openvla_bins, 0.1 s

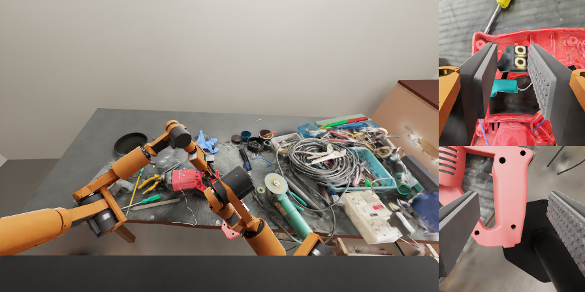R 73 281 651, 27 52 81, 56 61 -57, 54. L -29 128 825, 38 58 72, 10 75 -65, 25. Base. Camera 751, 0 -69 -73

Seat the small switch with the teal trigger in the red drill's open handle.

128 128 128 128 128 128 192 128 128 129 128 128 128 65 128 128 128
